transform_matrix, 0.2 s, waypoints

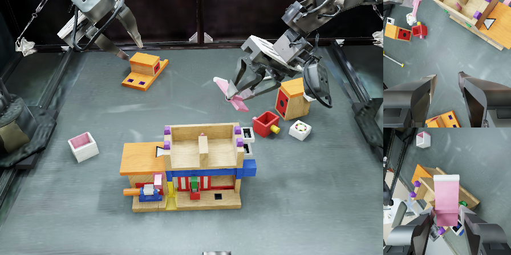R -65 -65 189, -16 61 -78, 48 -64 -60, 35. L -13 133 262, -1 -55 -84, -55 70 -45, 26. Camera -562 8 586, 72 3 -70, 1 -100 -3
right matrix: 0.862 0.482 -0.155 -0.065 0.468 -0.640 0.610 -0.065 0.194 -0.598 -0.777 0.189; gripper: 0.035
left matrix: -0.835 -0.551 -0.014 -0.013 -0.454 0.702 -0.549 0.133 0.312 -0.452 -0.836 0.262; gripper: 0.026

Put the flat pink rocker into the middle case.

right matrix: 0.828 0.525 -0.196 -0.056 0.497 -0.526 0.690 -0.033 0.259 -0.669 -0.697 0.220; gripper: 0.000
left matrix: -0.886 -0.460 -0.064 -0.015 -0.327 0.715 -0.618 0.107 0.330 -0.527 -0.783 0.275
